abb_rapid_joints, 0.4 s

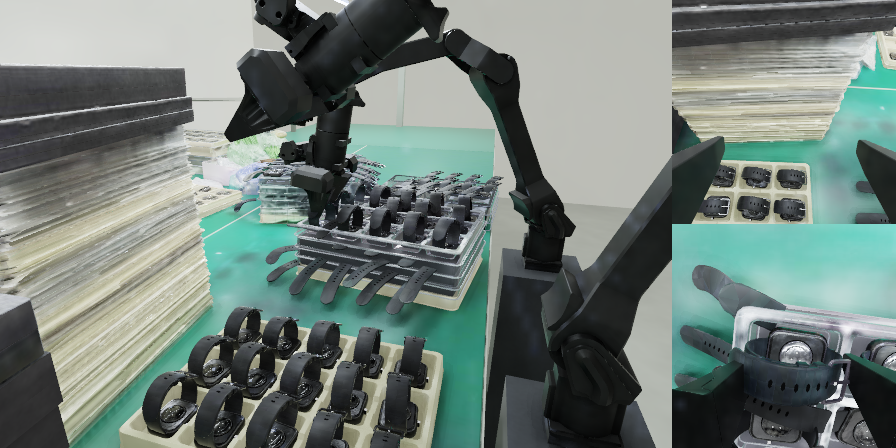R joints 23 116 103 -69 3 22, 393 -70 116, 15 0 -99, 1 -100 0, 55. L joints 1 69 74 -42 0 -1, 353 225 298, 80 1 -60, 2 -100 1, 86. Camera 120 649 353, 31 -89 -33, -95 -32 0
T_ROB_R: MoveAbsJ [22.6,116.2,103.2,-69.1,3.5,21.8], vmax, fine, tool0;
T_ROB_R: g_MoveTo 55.2;
T_ROB_L: MoveAbsJ [0.6,68.5,74.2,-42.4,-0.4,-0.9], vmax, fine, tool0;
T_ROB_L: g_MoveTo 86.0;

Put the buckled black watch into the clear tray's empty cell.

T_ROB_R: MoveAbsJ [22.7,116.3,103.2,-69.1,3.6,21.9], vmax, fine, tool0;
T_ROB_R: g_MoveTo 67.8;
